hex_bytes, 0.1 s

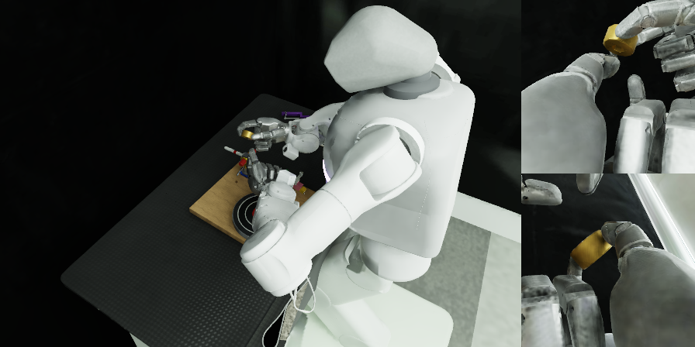R -28 778 926, -60 -23 -77, 80 -25 -55, 36, tips -45 -74 198, -41 -118 197, -21 -77 97, -3 -80 91, 17 -87 79. L -16 805 885, -17 -53 83, 2 84 54, 18, tips -42 87 193, -41 112 193, -20 80 101, 0 82 92, 19 85 84. Camera 1086, 1 71 70, 100 -1 0

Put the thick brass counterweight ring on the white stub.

79E7457A77F69836E9FFF800800800800800800800800800800800800800800800800800800800800800CC5800800800800800800800800800800800800800800800
